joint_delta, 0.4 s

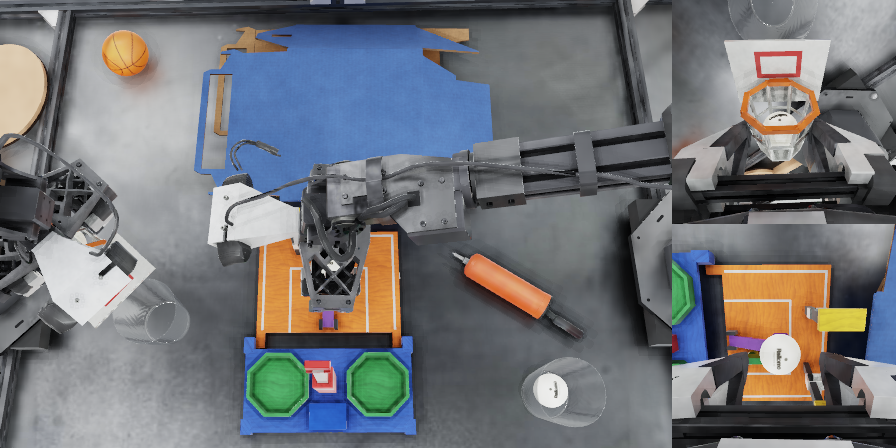R joints 0 24 -4 -2 63 1, 3 23 96, 1 12 -99, 100 0 1, 59. L joints -2 -31 50 3 76 39, 5 304 134, 5 9 -99, -75 66 2, 57. Camera -173 -7 781, 30 2 -95, 0 -100 -2

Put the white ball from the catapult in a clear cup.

R498520508501482498494 L405603418563599391493
